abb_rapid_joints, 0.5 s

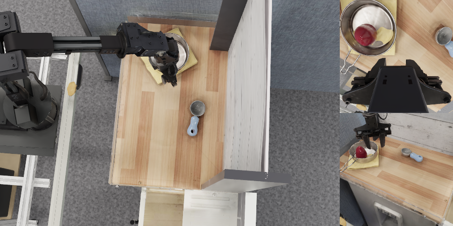R joints 19 7 22 3 60 -21, 285 95 90, 2 0 -100, 61 -79 2, 34. Camera 325 -188 959, -2 22 -98, 100 8 0
MoveAbsJ [19.4,7.2,21.5,2.9,59.5,-20.9], vmax, fine, tool0;
g_MoveTo 33.8;

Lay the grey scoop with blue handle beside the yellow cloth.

MoveAbsJ [8.4,14.1,12.5,3.5,62.6,-51.2], vmax, fine, tool0;
g_MoveTo 34.1;
